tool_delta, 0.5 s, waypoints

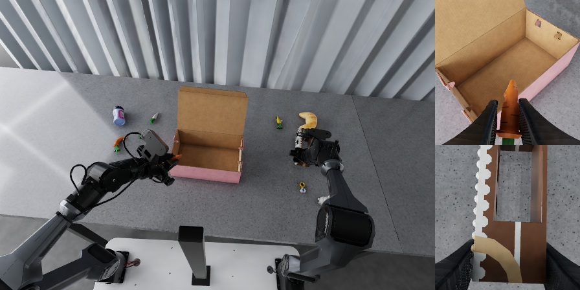R 356 775 468, 9 90 42, 98 0 -21, 54. L -121 634 370, 52 62 59, 69 10 -72, 19. Camera 834, 2 83 56, 100 -3 0

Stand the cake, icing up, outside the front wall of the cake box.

R511498489501506500459 L572576545489485490481
